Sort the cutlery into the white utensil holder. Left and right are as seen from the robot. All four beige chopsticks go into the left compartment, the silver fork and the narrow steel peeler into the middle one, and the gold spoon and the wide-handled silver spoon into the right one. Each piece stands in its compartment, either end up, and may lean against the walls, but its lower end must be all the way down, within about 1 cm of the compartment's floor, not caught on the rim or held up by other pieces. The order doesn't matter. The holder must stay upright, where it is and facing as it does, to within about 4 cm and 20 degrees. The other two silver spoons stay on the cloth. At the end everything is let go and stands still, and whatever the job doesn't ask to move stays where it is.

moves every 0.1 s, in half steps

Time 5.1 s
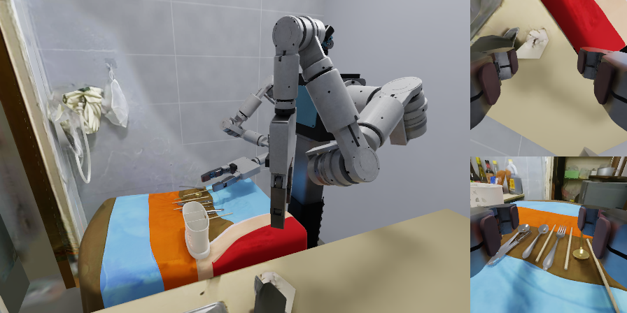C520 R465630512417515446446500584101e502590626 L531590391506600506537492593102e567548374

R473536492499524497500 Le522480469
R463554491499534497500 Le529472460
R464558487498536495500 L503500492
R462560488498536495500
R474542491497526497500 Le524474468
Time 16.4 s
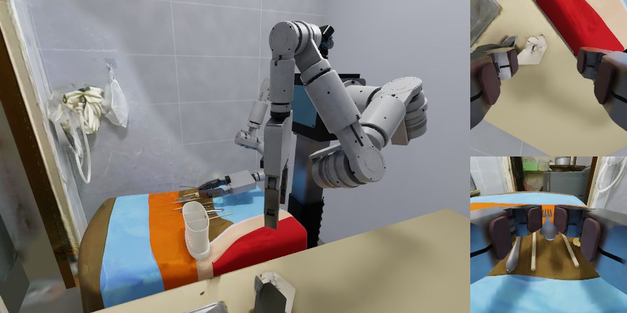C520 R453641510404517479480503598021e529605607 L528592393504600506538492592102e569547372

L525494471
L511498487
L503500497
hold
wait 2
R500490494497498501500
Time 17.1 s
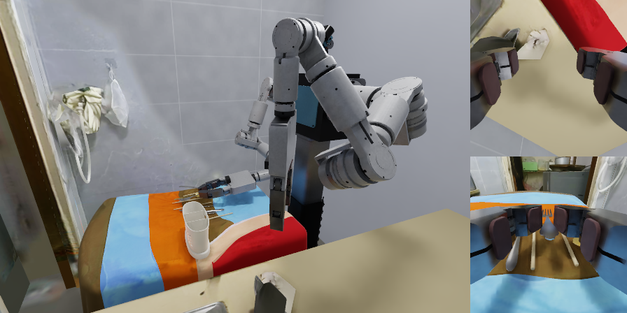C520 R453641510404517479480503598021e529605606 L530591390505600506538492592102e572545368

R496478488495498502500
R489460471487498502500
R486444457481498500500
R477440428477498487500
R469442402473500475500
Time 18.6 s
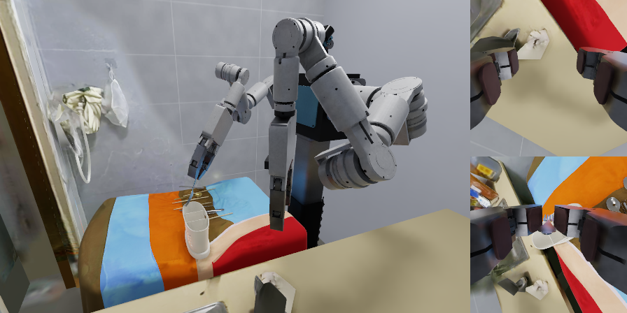C520 R461592451461583460524551583021e508551561 L530591390505600506538492592102e572545368

R545482480500500464500e471416492
R525488490499502478500e481444500
R511496498499502491500
R499500502
hold
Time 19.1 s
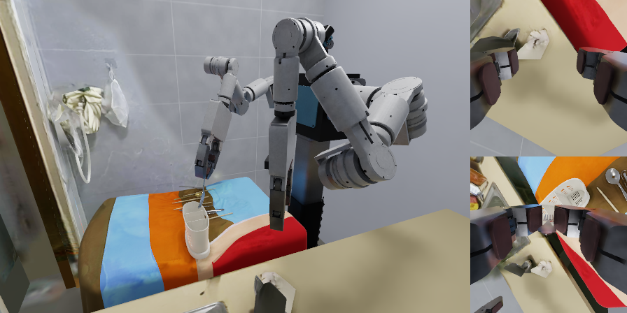C520 R467591448473588460532547582021e505541560 L530591390505600506538492592102e572545368

hold
R492500506
R483502511501502503500
R490526511500506511500
R502550507500508517500e487534525
R505564498500504511500e483522524
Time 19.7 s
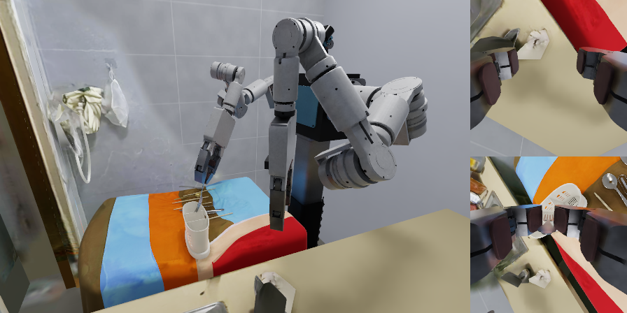C520 R466598450466586462532549581021e503545563 L530591390505600506538492592102e572545368

R495568496
R495562490
R498558487
R498550489e495504507
R499544491e491496507
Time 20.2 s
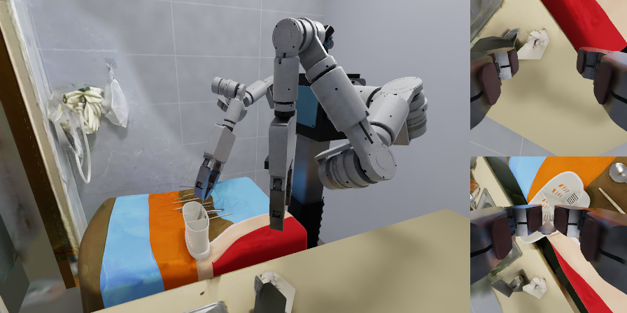C520 R465613446465585461532550581021e503550565 L530591390505600506538492592102e572545368

R494534498
R497526497
R499512497
hold
hold
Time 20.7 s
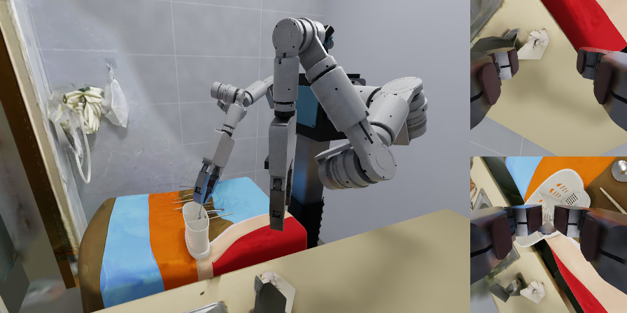C520 R464616446464585461532550581021e503551566 L530591390505600506538492592102e572545368

hold
R500502500500500500508
R500504500500500500508
R504494501500500500514
R504486506500500500515
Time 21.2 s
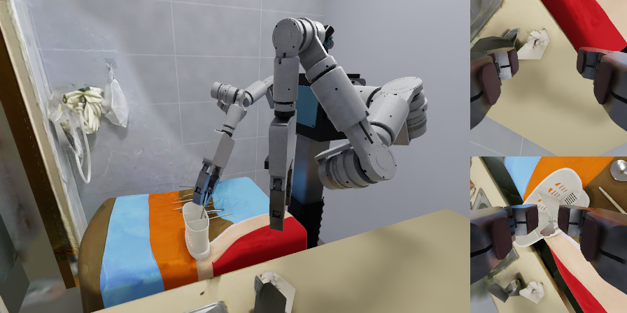C520 R464617446465585462532550581040e502550566 L530591390505600506538492592102e572545368

R503490503e488482504
Re490484503
R496498501
hold
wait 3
R500490506
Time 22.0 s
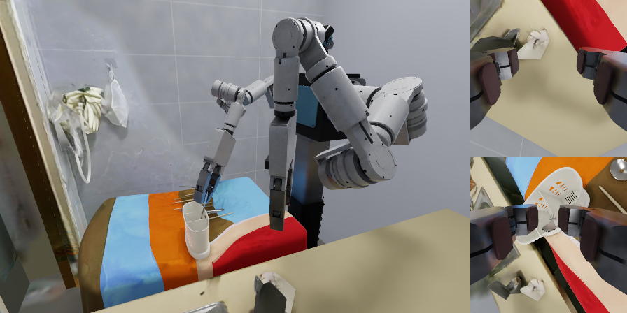C520 R465615447465585462532550581040e501548567 L530591390505600506538492592102e572545368

R500480511
R500460523
R500442534
R477444553503506516540e468468525
R457452572504514531540e469472527
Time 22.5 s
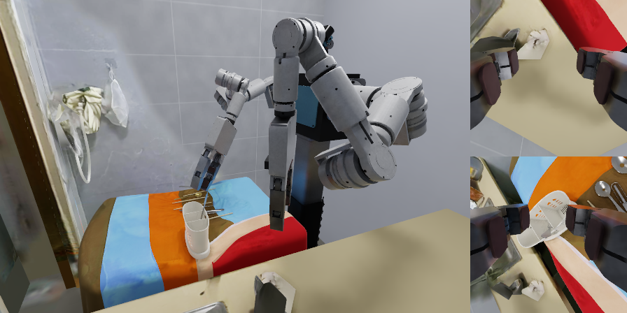C520 R462604457457583464532551580073e496545571 L530591390505600506538492592102e572545368

R435486581507514541533
R420516582509514546522
R425548577513506547506
R435572574517500547500
R481590572526484552500
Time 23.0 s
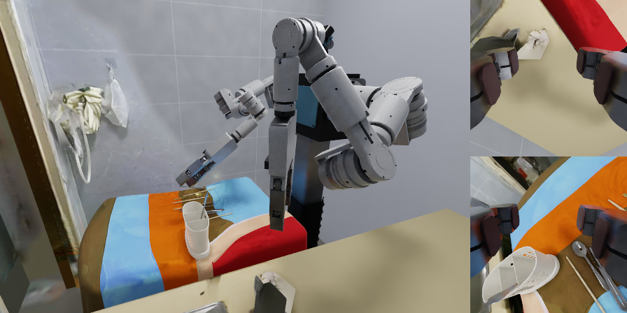C520 R444611477425562476517553583101e492550578 L530591390505600506538492592102e572545368

R522596568537468558500
R560590564538456554500
R585578558536448547500
R592568557536448543500e501560551
R592560557536450541500e503560552
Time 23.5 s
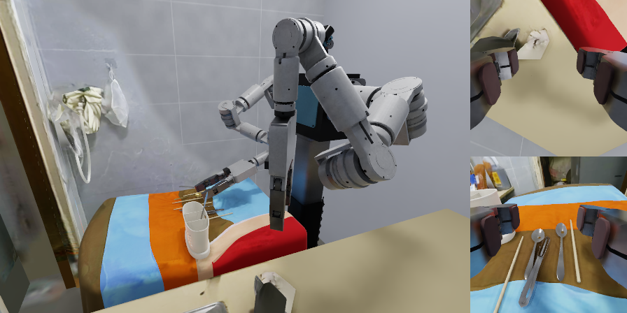C520 R461633495416529454456514589101e493566589 L530591390505600506538492592102e572545368

R580558550530464530500
R561548537522476523500
R536536517512488513500
R515530505505496504500e514538526
R504514499e507528528
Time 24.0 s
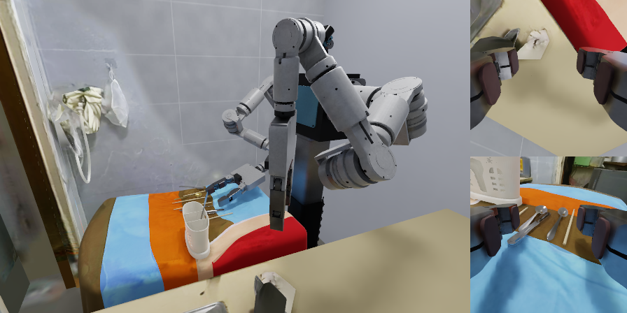C520 R472643501420525445442494581101e496575594 L530591390505600506538492592102e572545368

R499508508
R499502502
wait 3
R500510500
R499520502
R499520502
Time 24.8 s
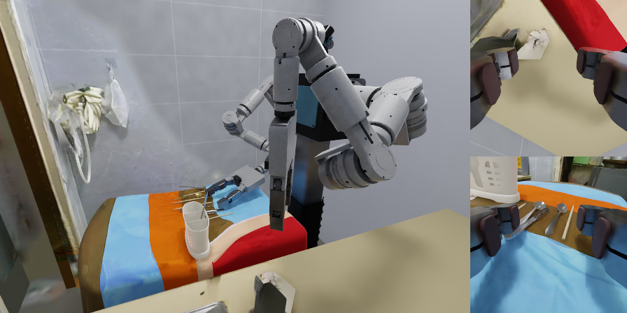C520 R472646501420525445442494581101e497577596 L530591390505600506538492592102e572545368

R500516500e512526521
R500512500e510526527
R499514504
R501506503500496500500
R503502503500492500500
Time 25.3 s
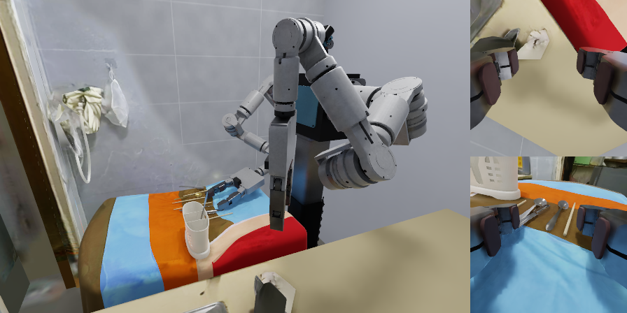C520 R472648501421524443441495580101e497580601 L530591390505600506538492592102e572545368

R502502507500486500500
R502500507500482500500e465478545
R497500514501480503500e459470549
R495500520501478503500
R494500523500478500500
